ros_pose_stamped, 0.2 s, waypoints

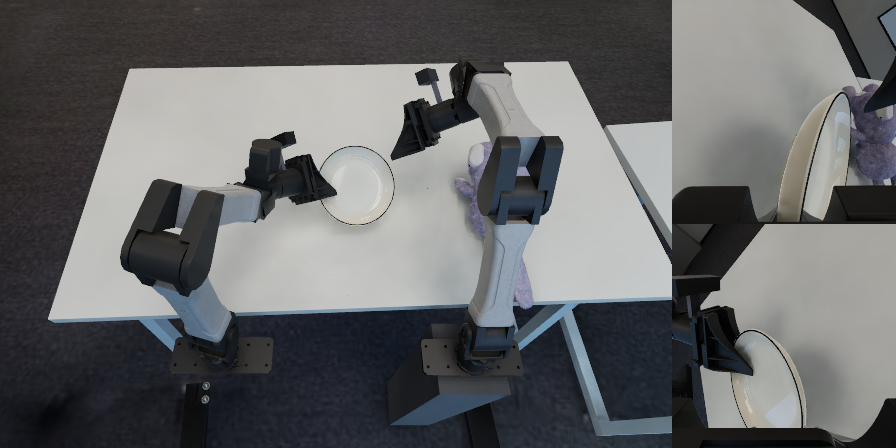R 405 -114 156, 3 84 -55, 70 -41 -59, 50. L 346 40 85, 54 -71 -45, -29 -66 70, 14. Camera -184 33 846, 51 -1 -86, 1 -100 1
right_pose: {position: {x: 0.4053, y: -0.1142, z: 0.1563}, orientation: {x: -0.817, y: -0.326, z: -0.191, w: 0.435}}
right_gripper: {position: 0.0497}
left_pose: {position: {x: 0.3462, y: 0.0396, z: 0.0846}, orientation: {x: 0.850, y: -0.013, z: 0.325, w: 0.415}}
left_gripper: {position: 0.0138}

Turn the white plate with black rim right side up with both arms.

right_pose: {position: {x: 0.4022, y: -0.1514, z: 0.1855}, orientation: {x: -0.838, y: -0.303, z: -0.212, w: 0.401}}
left_pose: {position: {x: 0.3219, y: -0.0079, z: 0.0802}, orientation: {x: 0.848, y: 0.013, z: 0.291, w: 0.443}}
left_gripper: {position: 0.0000}
